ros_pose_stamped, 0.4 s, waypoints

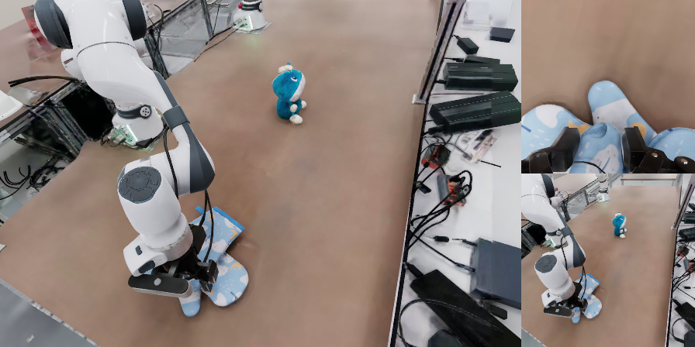R 555 -466 39, 4 -11 -99, -96 -28 0, 44. Camera 878 -598 740, -34 56 -75, 90 41 -11
pose: {position: {x: 0.5550, y: -0.4663, z: 0.0388}, orientation: {x: 0.800, y: -0.598, z: 0.046, w: 0.032}}
gripper: {position: 0.0440}

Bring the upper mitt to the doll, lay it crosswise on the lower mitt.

pose: {position: {x: 0.5652, y: -0.2990, z: 0.1192}, orientation: {x: 0.777, y: -0.629, z: -0.006, w: 0.021}}
gripper: {position: 0.0042}
